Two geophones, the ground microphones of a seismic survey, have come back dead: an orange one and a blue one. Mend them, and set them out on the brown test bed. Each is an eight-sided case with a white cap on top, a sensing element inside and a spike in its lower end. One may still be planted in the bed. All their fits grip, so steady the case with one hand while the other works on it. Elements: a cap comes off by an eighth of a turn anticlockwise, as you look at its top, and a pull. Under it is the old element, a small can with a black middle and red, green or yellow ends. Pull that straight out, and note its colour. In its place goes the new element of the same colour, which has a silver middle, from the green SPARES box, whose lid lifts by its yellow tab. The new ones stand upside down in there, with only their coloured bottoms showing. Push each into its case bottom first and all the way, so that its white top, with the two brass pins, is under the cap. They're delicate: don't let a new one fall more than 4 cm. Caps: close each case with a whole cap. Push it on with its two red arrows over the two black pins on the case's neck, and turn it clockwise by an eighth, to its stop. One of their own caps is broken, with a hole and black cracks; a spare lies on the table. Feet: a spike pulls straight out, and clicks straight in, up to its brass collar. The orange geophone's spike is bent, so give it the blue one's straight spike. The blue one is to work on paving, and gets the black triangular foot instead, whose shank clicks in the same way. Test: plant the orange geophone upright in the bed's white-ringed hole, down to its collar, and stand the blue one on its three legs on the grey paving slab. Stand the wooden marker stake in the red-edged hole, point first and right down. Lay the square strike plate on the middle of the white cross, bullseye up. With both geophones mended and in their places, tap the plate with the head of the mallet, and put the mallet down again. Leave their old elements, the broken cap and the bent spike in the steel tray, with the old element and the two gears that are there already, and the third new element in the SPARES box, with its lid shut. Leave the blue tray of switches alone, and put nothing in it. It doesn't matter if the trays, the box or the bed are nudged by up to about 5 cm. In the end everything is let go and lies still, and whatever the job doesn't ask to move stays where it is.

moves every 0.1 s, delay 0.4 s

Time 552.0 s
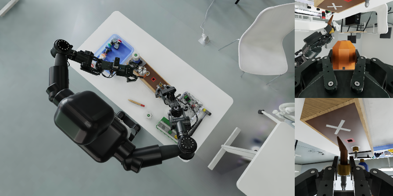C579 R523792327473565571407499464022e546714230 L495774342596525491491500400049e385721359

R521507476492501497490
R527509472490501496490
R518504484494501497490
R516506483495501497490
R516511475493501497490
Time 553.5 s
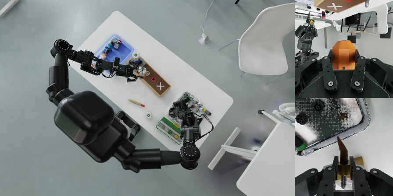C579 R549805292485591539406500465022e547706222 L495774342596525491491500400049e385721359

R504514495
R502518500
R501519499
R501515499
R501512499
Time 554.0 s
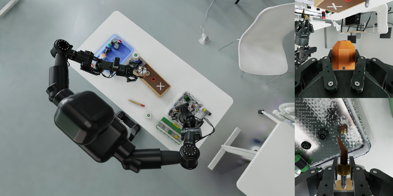C579 R553813285488594532406500465022e547709223 L495774342596525491491500400049e385721359

R501512496
R501510497
R502509498
R502509498
R501509498
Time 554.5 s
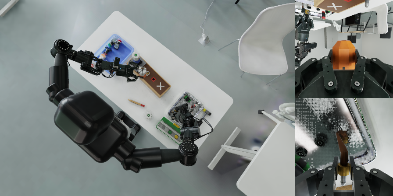C579 R553820285488594532406500465022e547713225 L495774342596525491491500400049e385721359

R501506499
R501503499
R501501499
R501501499
R501501499
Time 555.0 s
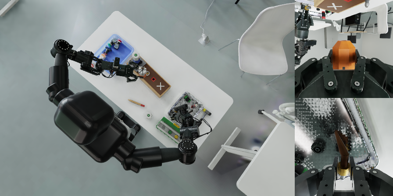C579 R553824284488594532406500465021e546716226 L495774342596525491491500400049e385722359

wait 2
R501501499499501500532 L500515500
R501500499499501500532 L501530499
R500500501500500500526 L501525496
R497485504502500500508 L501509495
R494470506502501500500 L501499497e495507498
R495463507503502500500 L501499498e494508497
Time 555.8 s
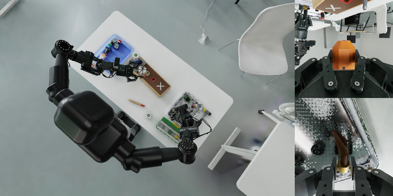C579 R553824284488594531406500466044e546715226 L495779343597525492492500400049e385724359

R489468513506503500500
R482474517507504500500
R476477519507504501500
R486486512505503501500
R486486511505503501500
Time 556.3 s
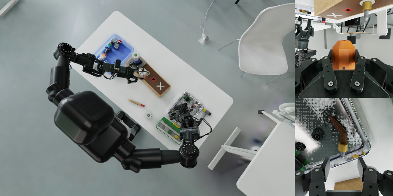C579 R550813287489593536405501468052e547709222 L495782342596525492491499400049e386728358

R481481515507504501500
R475477519508504501500 Le495506498
R486486511504503501500 Le494506497
R485487511504502501500
R482482516507504500500
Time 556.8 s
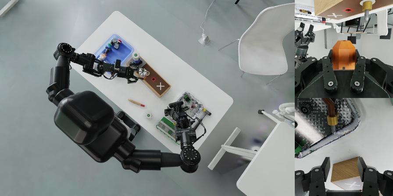C579 R540804295491588547403503475052e547706218 L496782341596525491491499400049e385728357

R475477519508504501500
R485486511504502501500
R485486511505502501500
R480482516507504501500
R473478519508503502500
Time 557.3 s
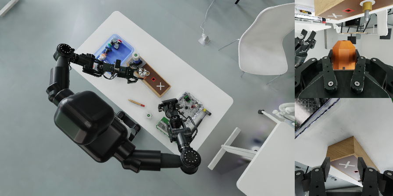C579 R530795302494582557402504483052e547706217 L496782342597525491491500400049e384730357

R482487511504501501500
R483487511504502501500
R480482516507504501500
R472478520508503501500
R482488511504501501500 Le496504498
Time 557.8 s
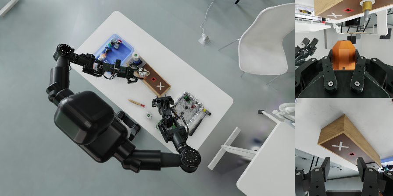C579 R522788309495576564401504488052e547706220 L496782342596525491491500400049e384730357

R481486512505501501500 Le496505498
R480481516507504501500
R471479519507503501500
R481488511504501501500
R485491508503499501500
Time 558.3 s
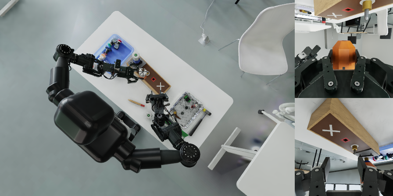C579 R513779317500568573400504497052e546708226 L495782342596525491491499400049e383731357

R489490508504501500500
R486487510504502501500e481448541
R487484512504501498500
R485484513505500498500
R485487511504500499500
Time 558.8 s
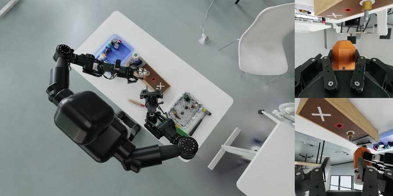C579 R505774322502563578400501501052e544706235 L496782342597525492491500400049e383731356

R485487511504500499500
R485487510505501499500e469475527
R486489509504501499500e471479523
R487492507
R490493506502500499500
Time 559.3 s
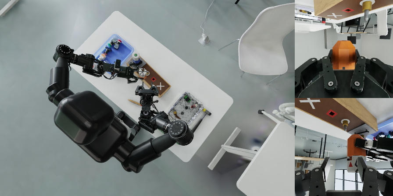C579 R500767327505557582400501506052e533688251 L496782342596525491491500400049e383731356

R493493506
R494495504502500500500
R494495504
R494496504502500500500
R494495505
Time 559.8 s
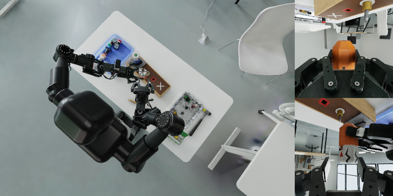C579 R494763331507553585400501508052e522681259 L496782342596525491491500400049e383731356

R497498502
R498498501e494496503
Re494497502
hold
hold
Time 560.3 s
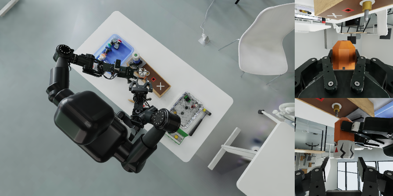C579 R493761332507551586400500508052e519679261 L496782342596525491491500400049e383731356

hold
R500506510500500500514
R501510517500500500514
R502511518500500500509
R501507510
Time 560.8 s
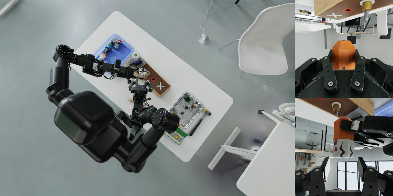C579 R492761332508551586400500509052e518679262 L496782342596525491491500400049e383731356

R501505508
R501506509
R501506509
R500505507
R500504507
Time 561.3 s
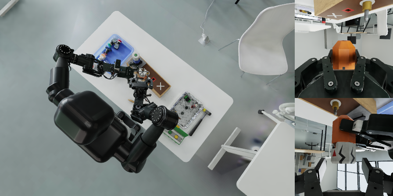C579 R493765339507551586400501508065e518683265 L496782342596525491491500400049e383731356

R500504507
R500504506
R500503505
R500502503
hold
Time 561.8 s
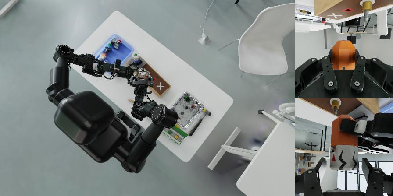C579 R494767343508551586400501508065e518685266 L496782342596525491491500400049e383731356

hold
hold
R499500501500500501460
R499500501500500501460
R500500500500500500460
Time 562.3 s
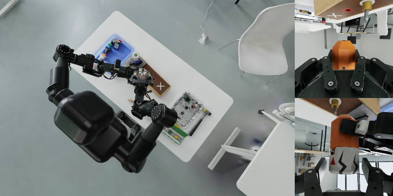C579 R494768344508551586400501508065e518686267 L496782342596525491491500400049e383731356

R500500500500500500460
R500500500500500500460
R500500500500500500460
R500500500500493500490
R499500500500485500490
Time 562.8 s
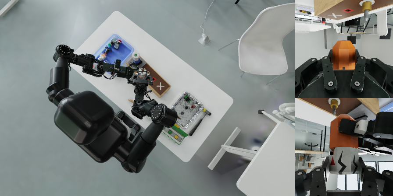C579 R493768344507551586400500508049e518686267 L495782342596525492491500400049e383731356

R500499500500482500490
R501499500500483500490
R501499500500483501490e523508480
R501499500501483501490e522510482
R501499500501483501490
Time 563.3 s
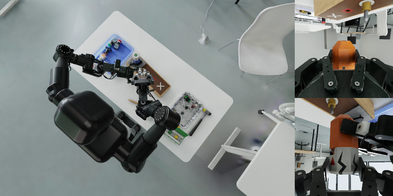C579 R493768344492551586400501490049e523686263 L495782342596525492491500400049e383731356

R501500500500483500490
R501500500500483500490
R500500500500482500490
R500500500500482500490
R500500500500483500490
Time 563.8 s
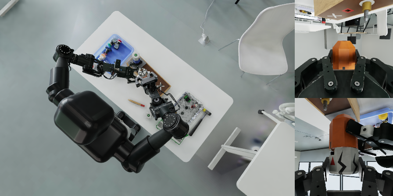C579 R492768344465551579409500459049e530689256 L495782342596525492491500400049e383731356

R500494500500490500490
R500489501
R500476501e504491489
R500466501e505486485 L499502501
R501476501
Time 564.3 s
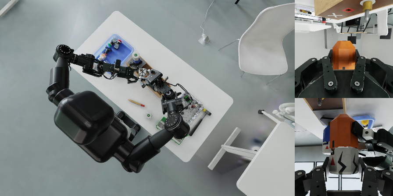C579 R492768344444551565424500435049e532692255 L496781341597525491491500400049e383731356

R501491501
hold
hold
hold
R513500493500505500490
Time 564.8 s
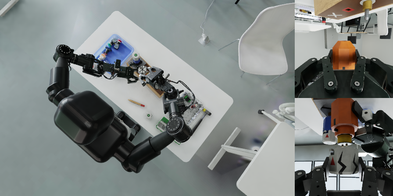C579 R492758344444551565424500434049e533688251 L496781341597525491491500400049e383731356

R526500486499509500490
R534501482497511499490
R524500488498507499490
R522505489499506500490e509502483
R526512486498508500490e511506481
R531516483497510500490
R520510488499507499490
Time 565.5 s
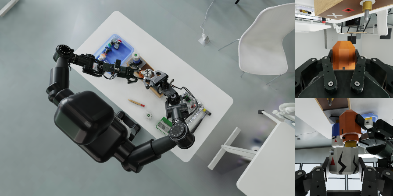C579 R502758339452553570417499444049e536686245 L496782341596525491491500400049e383731356

R520513489499506499490
R523518487498507500490
R528523484497509500490
R518516489498506500490
R518517489499506499490
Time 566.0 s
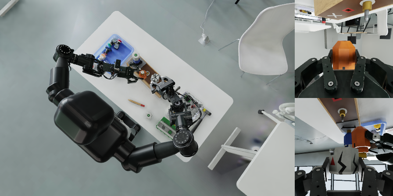C579 R513764332461555574411499454049e540688238 L496782341596525491491500400049e383731356

R522520488499507499490
R526525484497508500490
R518517490498506500490
R518518489498506499490
R522522488498507499490
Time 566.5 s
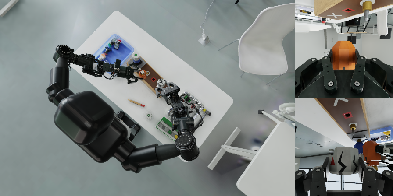C579 R525773326471558577406498466049e542691234 L496782342596525491491500400049e383731356

R526526485498508499490
R518518489499506500490e504512493
R517518489498505500490
R522521488498507499490
R526526486498508499490
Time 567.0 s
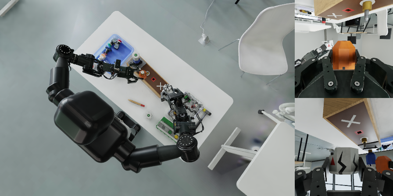C579 R535783321481560578403499478049e544696232 L496782342596525491491500400049e383731356

R517519489498506500490
R517519489498506500490
R521522488498507499490
R525527485498508499490
R515518489499505500490
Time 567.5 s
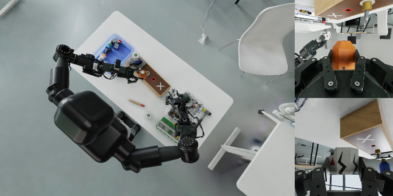C579 R545793315490562577401499488049e545702230 L496782342596525491491500400049e383731356

R515519489498505500490
R520522488498506500490
R521525487498507499490
R514518491499505499490
R507518495
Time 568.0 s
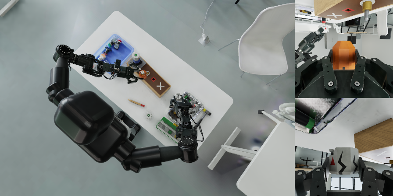C579 R555802310499564577400499499049e546708230 L496782342596525491491500400049e383731356

R505518498499501500490
R502519497
R501515498e499515498
R501512498500501501490e499513496
R501510498
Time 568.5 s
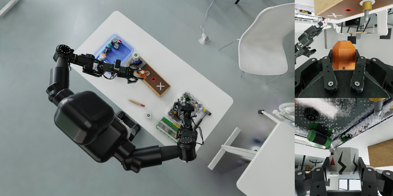C579 R562812305506566575400501507049e546715230 L496782342596525491491500400049e383731356

R501509499
R500508500
R500508499500501500490
R500508499
R500505500
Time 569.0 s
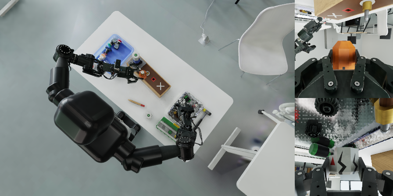C579 R563818305506566575400500508049e545721230 L496782342596525491491500400049e383731356

R499502501
hold
hold
hold
R499501500500500500518
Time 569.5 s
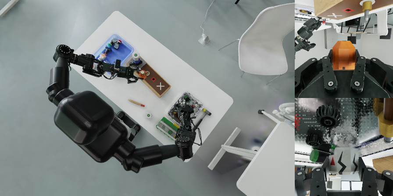C579 R564820304507566575400500509049e545723230 L496782342596525491491500400049e383731356

R499501500500500500518
R500500500500500500515
hold
hold
hold
hold
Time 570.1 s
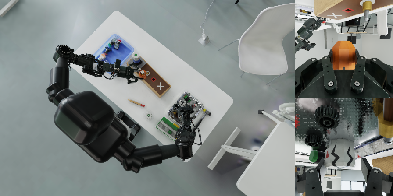C579 R564821304507566575400500509065e545723230 L496782342596525491491500400049e383731356

R495481495500499500500
R489461490501498500500
R479457501502497500500
R469463514503495500500
R461467520504493500500
R462468519504494500500
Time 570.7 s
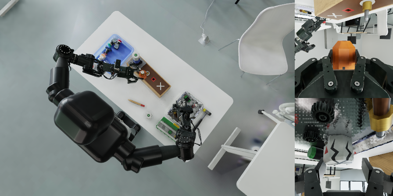C579 R560814303505566575400500507065e545718229 L496782342596525491491500400049e383731356

R461469518503494500500e499485497
R461469519503493500500e499486498
R461468520504494501500
R461468519504494501500
R459468520503493501500
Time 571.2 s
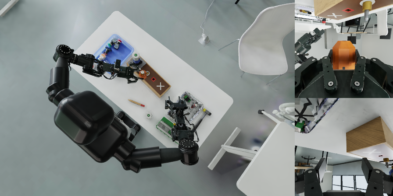C579 R542797311497562578400500497065e546705227 L496782342596525491491500400049e383731356

R459468520503493500500
R459468520504492500500
R458469520504492500500
R459469520503493500500
R458469519503493500500
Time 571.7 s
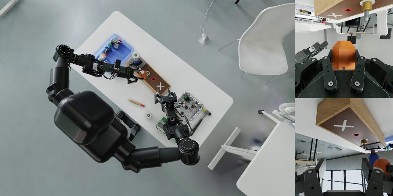C579 R523781321488557581401499486065e544698230 L496782342596525491491500400049e383731356

R459469519504493500500e495494513
R458469519503493500500e494495514
R475482511502496501500
R491494503
hold
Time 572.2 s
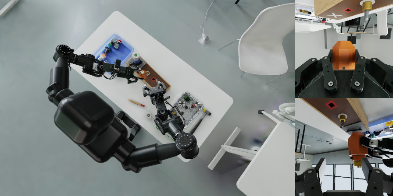C579 R502765331478552583403500474065e542693236 L496782342596525491491500400049e383731356

hold
hold
R497506508499500500477
R496510515499500500477
R494510515500499500485
R496506508
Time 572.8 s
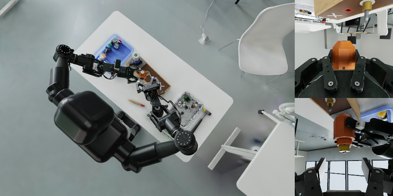C579 R496760334475550583404500471065e541692240 L496782342596525491491500400049e383731356

R496505507
R496504509
R496504508
R497504507
R497504507
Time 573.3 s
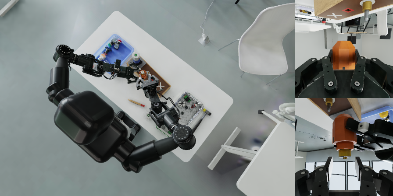C579 R495764340475551583404500471042e539695245 L496782342596525491491500400049e383731356

R497504507
R497503507
R498502505
R498501502
hold
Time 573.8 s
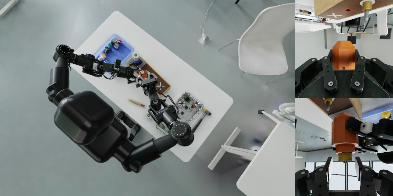C579 R493766343475551582404500471042e538697248 L496782342596525491491500400049e383731356

hold
hold
R499500500500500500460
R500500500500500500460
R500500500500500500471
R500500500500500500475
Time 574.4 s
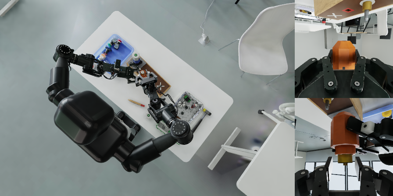C579 R493767344474550582404500470042e538697249 L496782342596525491491500400049e383731356

R500500500500500500475
R500500500500500500475
R500488500
R500477500
R500469501
R500469501
R500480501
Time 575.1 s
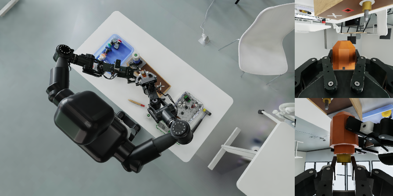C579 R493765344474551582404499471026e538695248 L496782341596525491491500400049e383731356

R501492501
hold
hold
hold
R513499491500502500490
